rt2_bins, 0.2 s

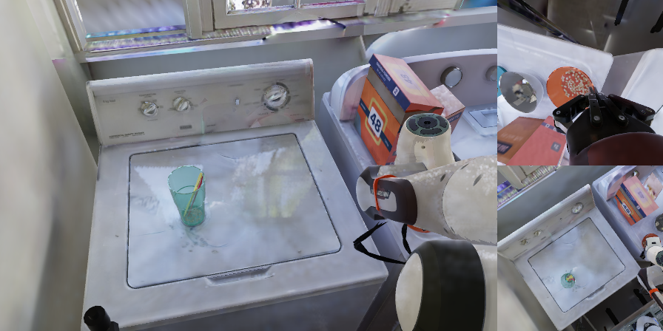R 491 -269 38, 6 -25 -97, -25 93 -25, 4. Camera 24 214 804, 67 -12 -73, -18 -98 0

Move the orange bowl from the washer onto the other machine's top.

0 128 127 129 128 128 128 254
